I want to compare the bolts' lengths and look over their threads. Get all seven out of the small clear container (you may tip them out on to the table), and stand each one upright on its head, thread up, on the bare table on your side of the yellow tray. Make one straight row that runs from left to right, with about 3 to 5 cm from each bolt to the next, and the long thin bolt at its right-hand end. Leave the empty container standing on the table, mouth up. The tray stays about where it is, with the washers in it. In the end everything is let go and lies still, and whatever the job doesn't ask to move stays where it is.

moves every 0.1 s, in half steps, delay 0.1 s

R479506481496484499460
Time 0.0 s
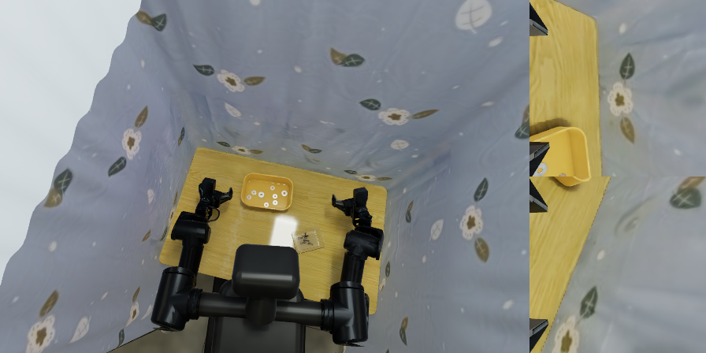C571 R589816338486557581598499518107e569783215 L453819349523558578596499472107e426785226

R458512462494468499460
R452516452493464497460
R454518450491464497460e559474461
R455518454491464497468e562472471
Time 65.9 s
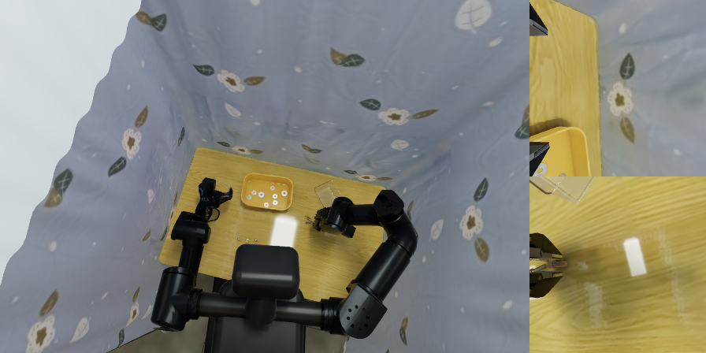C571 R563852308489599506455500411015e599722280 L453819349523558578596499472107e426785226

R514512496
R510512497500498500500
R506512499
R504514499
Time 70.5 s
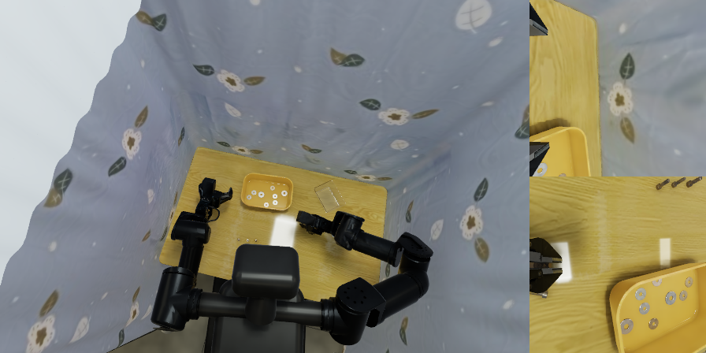C571 R543847308456585528535488593007e614744249 L453819349523558578596499472107e426785226

R437492473507506523500
R439494471507506523500
R435494469508506525500
R436498467507504523500
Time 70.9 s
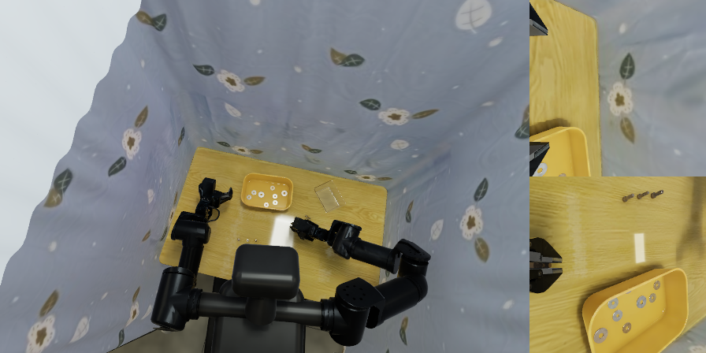C571 R530845303443574536541488590007e613748246 L453819349523558578596499472107e426785226

R436500467508504525500
R434502465508506527500
R442506464506504523500
R440508462506504525500
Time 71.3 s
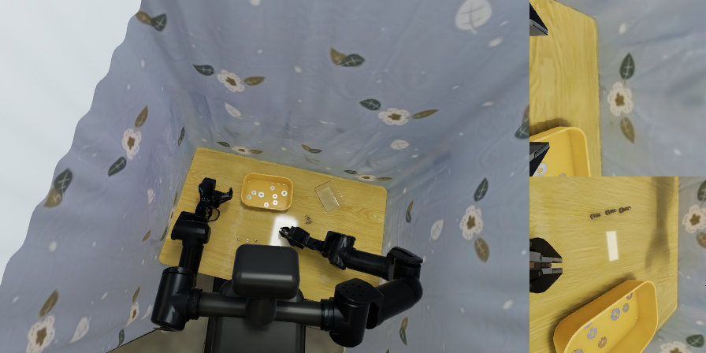C571 R518844297432561542546490588007e610754242 L453819349523558578596499472107e426785226

R440508466508506527500
R453512467505504521500
R462514473505502521500e468542476
R465512481506502523500
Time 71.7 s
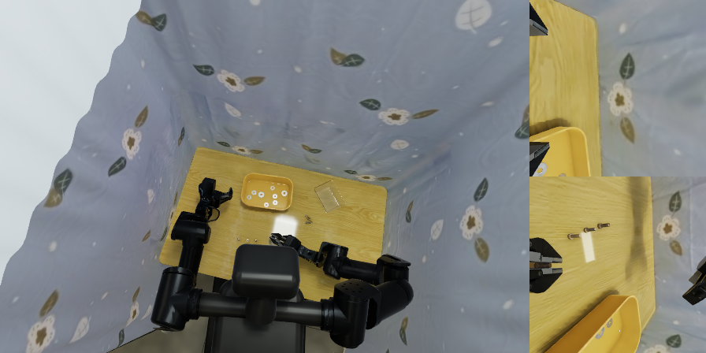C571 R508845292424545547550493586007e604762239 L453819349523558578596499472107e426785226

R469516480503504520500
R478512487504504514500
R483510494504502516500
R486512498505502518500
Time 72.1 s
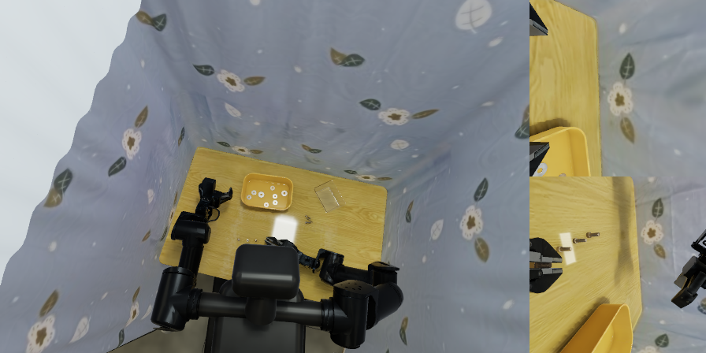C571 R503847289420533550552497585007e597769236 L453819349523558578596499472107e426785226

R490516498504504516500
R489514496504502514500
R490512498503502510500
R494510501
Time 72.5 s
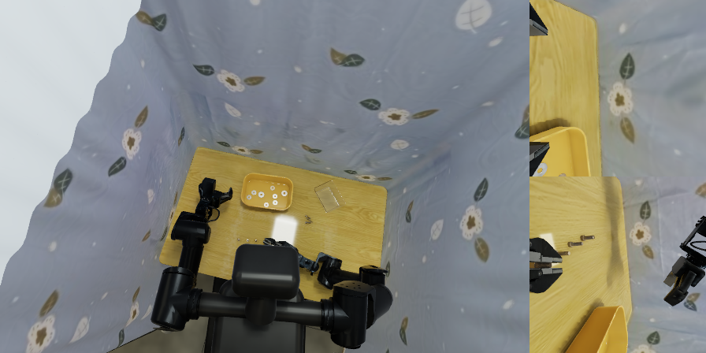C571 R501850289418523552554500584007e591774235 L453819349523558578596499472107e426785226

R496508503
R499506504
R499504504
hold
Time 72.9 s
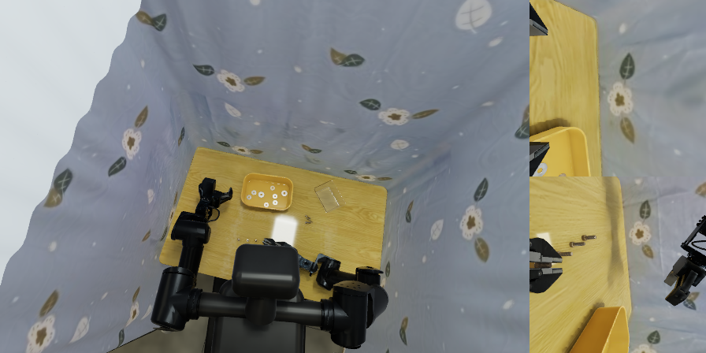C571 R501851289418523552554500584007e588776234 L453819349523558578596499472107e426785226

hold
hold
hold
R502502500500500500508
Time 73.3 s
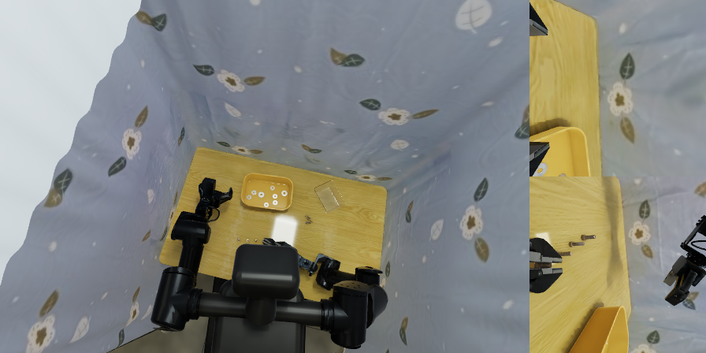C571 R501851289418522552554500584007e588776234 L453819349523558578596499472107e426785226

R502502500500500500508
R504500497500500500506
R502494498
R518486487
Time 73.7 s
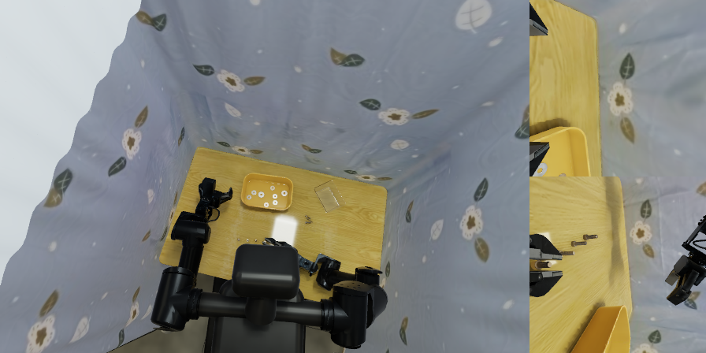C571 R501851289418523552554500584013e589775234 L453819349523558578596499472107e426785226

R533478479
R532482487498498486506
R524486498496496470506
R523478521499492468500
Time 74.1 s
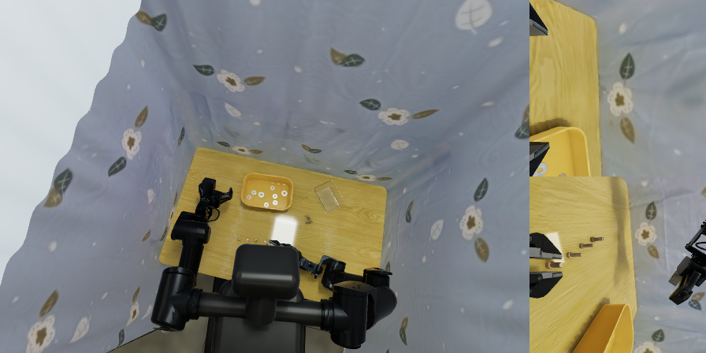C571 R507850286421534551553496585018e597769234 L453819349523558578596499472107e426785226

R529476534499492468500
R537480547499492468500
R540480553499490468500
R545484560499490468500
